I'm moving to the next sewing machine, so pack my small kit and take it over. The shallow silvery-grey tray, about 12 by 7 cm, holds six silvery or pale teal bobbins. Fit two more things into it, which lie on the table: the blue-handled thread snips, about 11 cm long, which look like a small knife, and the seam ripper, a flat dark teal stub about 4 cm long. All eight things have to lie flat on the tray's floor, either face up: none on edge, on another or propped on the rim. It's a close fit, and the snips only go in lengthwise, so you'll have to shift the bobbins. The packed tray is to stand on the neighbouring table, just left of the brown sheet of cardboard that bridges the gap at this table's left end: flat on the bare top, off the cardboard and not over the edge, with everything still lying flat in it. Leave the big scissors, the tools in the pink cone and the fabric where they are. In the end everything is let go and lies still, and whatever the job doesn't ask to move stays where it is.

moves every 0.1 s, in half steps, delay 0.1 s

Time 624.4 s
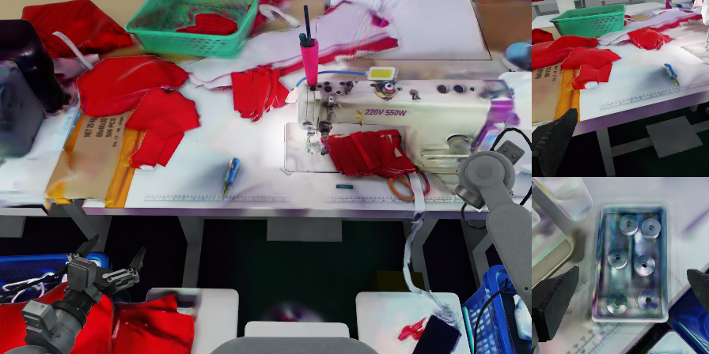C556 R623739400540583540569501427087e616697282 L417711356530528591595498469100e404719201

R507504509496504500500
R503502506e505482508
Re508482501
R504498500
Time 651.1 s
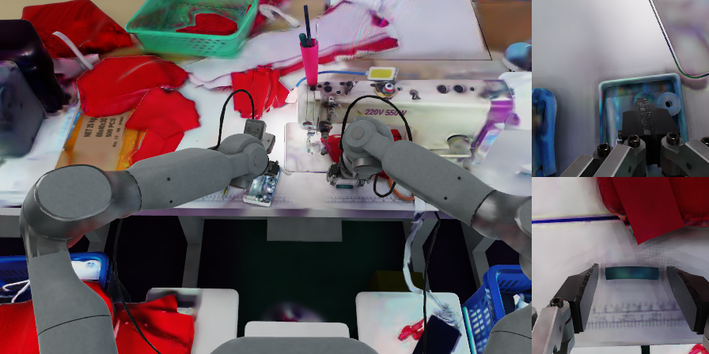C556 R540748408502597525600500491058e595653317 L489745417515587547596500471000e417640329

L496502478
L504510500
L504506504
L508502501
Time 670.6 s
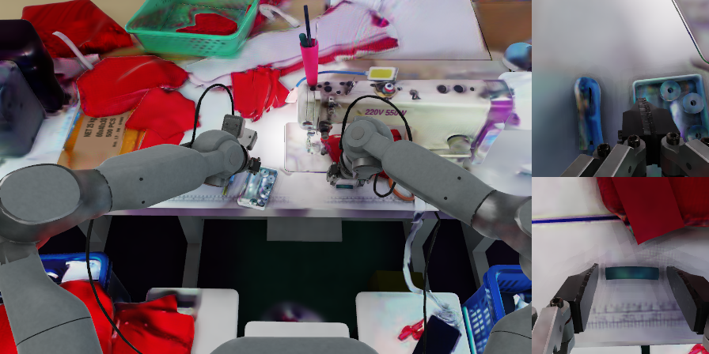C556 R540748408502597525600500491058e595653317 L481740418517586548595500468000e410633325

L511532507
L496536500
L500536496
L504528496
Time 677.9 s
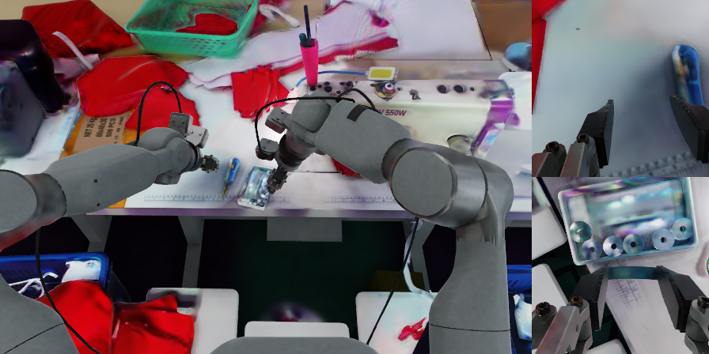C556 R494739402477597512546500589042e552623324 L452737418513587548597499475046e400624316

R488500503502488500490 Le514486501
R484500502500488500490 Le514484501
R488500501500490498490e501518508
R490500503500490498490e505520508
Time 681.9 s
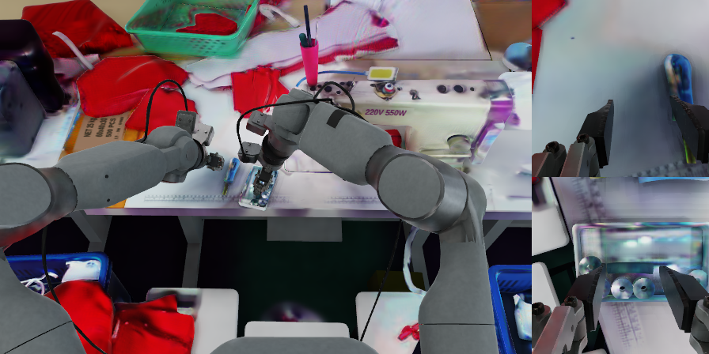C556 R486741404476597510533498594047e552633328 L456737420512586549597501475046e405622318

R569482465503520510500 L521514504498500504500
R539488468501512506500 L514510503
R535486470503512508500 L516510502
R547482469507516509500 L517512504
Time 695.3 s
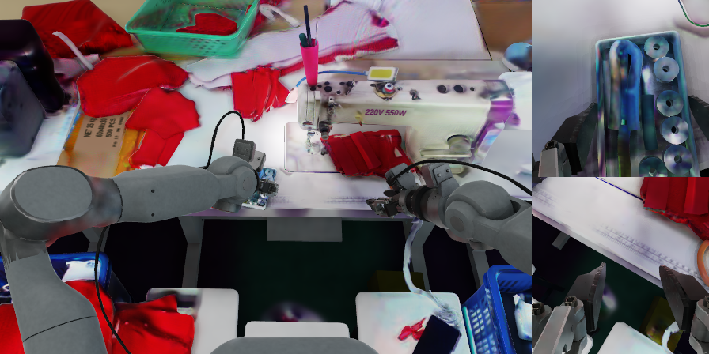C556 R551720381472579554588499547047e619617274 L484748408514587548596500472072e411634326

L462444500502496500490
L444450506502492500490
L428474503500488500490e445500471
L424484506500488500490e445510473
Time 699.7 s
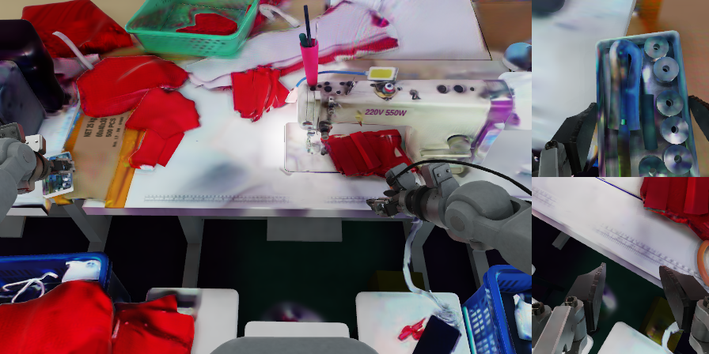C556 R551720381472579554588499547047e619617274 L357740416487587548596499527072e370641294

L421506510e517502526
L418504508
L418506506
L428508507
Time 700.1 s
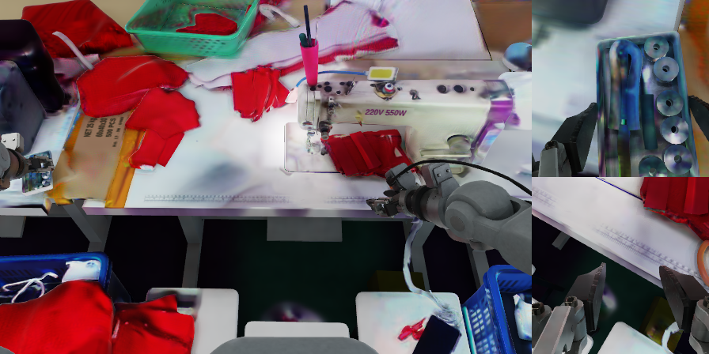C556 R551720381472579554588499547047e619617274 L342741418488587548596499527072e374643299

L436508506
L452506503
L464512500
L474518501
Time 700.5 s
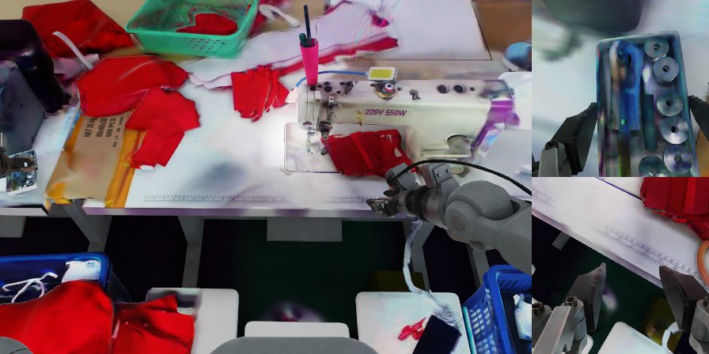C556 R551720381472579554588499547047e619617274 L332742420487587548596499527072e376647303

L478520500e518514522
L484514500e516506516
L488512497
L494514497
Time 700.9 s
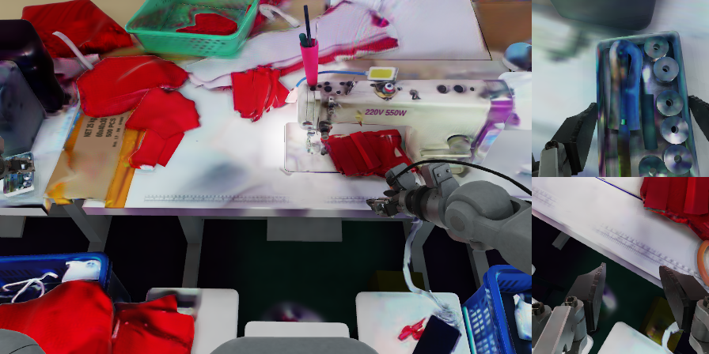C556 R551720381472579554588499547047e619617274 L328745420487587548596500527072e379650307

L498518498
L500516500
L500516500
L502510500
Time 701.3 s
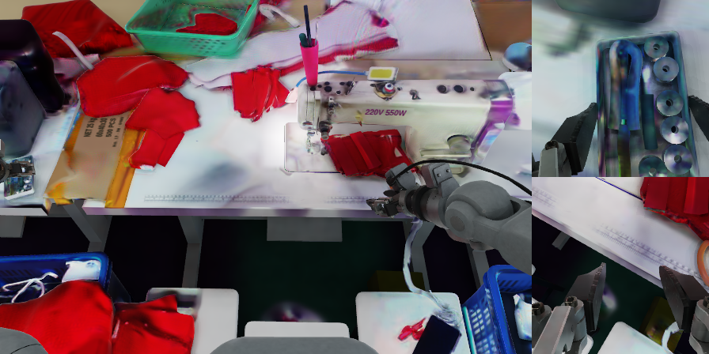C556 R551720381472579554588499547047e619617274 L328748420486587548596500527072e380652308

L502506500
Le507494505
Le507494505
hold
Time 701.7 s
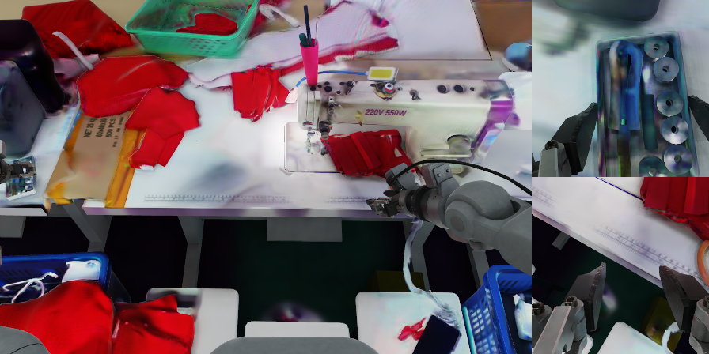C556 R551720381472579554588499547047e619617274 L328748420487587548596499528072e380652308

hold
hold
hold
hold
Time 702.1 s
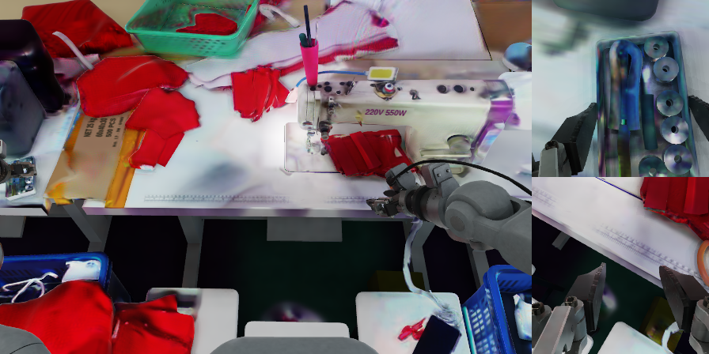C556 R551720381472579554588499547047e619617274 L328748420487587548596500528072e381652309

hold
hold
L500500500500502500521
L500500500500502500521
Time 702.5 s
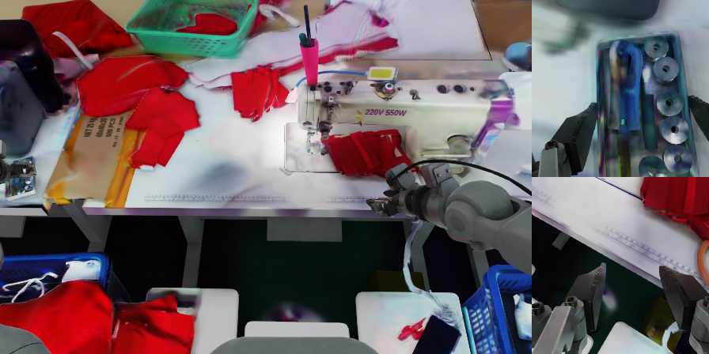C556 R551720381472579554588499547047e619617274 L328749420487587548596500527073e381652309

L498500500500500500518
L498498502500500500506
hold
hold
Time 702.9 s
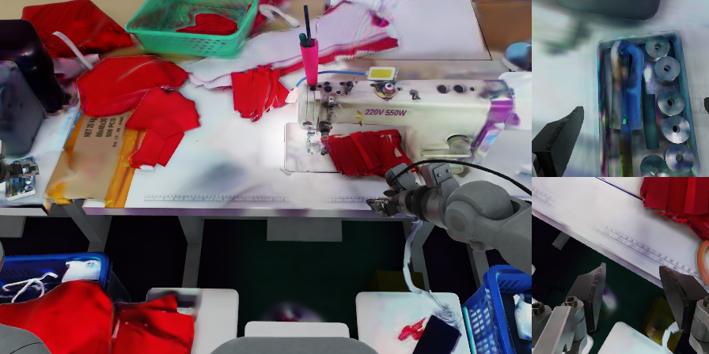C556 R551720381472579554588499547047e619617274 L328748420487587548596500527092e381652309

hold
L502466496
L503430492
L507400473
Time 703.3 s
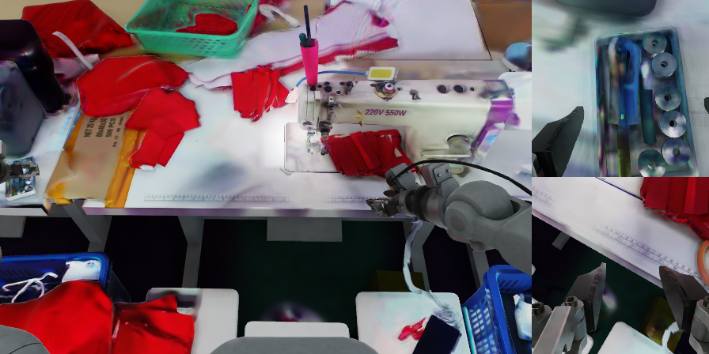C556 R551720381472579554588499547047e619617274 L328746419487587547596500527092e380649307

L515398454
L519440466
L516476494
L506496501
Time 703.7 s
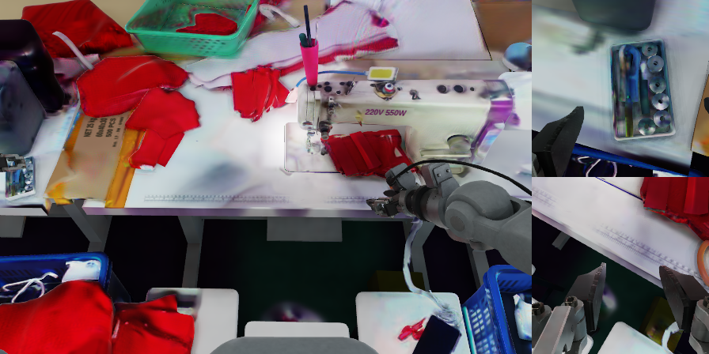C556 R551720381472579554588499547047e619617274 L330731413487587548596500527092e373636297

L500496500
L500496500
L500496500
L498494500
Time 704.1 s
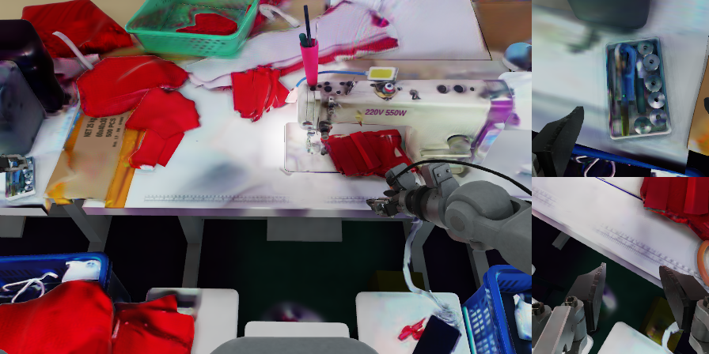C556 R551720381472579554588499547047e619617274 L330732413487587548596500527092e374636297

L498496500
hold
hold
hold
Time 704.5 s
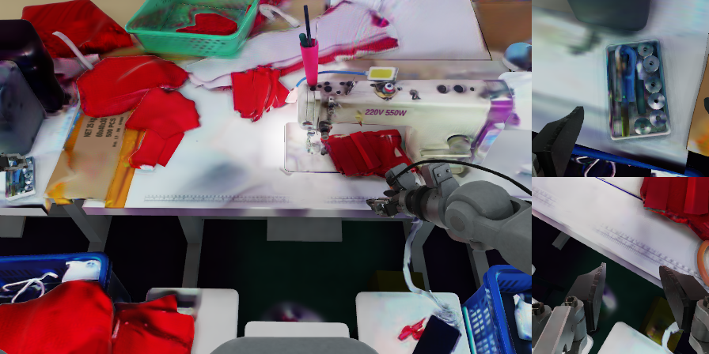C556 R551720381472579554588499547047e619617274 L330731413487587548596500527092e374636296

hold
hold
hold
hold
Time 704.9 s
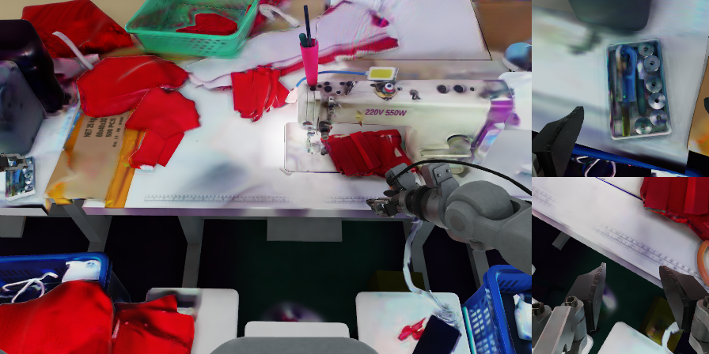C556 R551720381472579554588499547047e619617274 L330731413487587548596500527092e373636296

hold
hold
hold
hold
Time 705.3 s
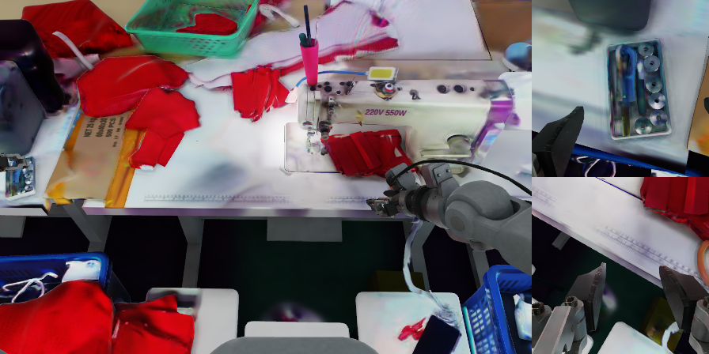C556 R551720381472579554588499547047e619617274 L330731413487587548596500527092e373636296

hold
hold
hold
hold
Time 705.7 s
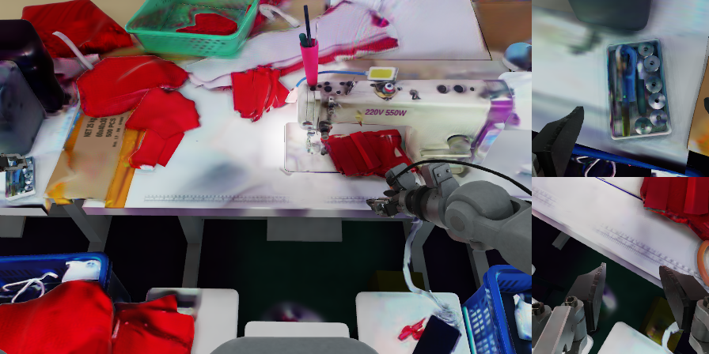C556 R551720381472579554588499547047e619617274 L330731413487587548596500527092e373636296

done
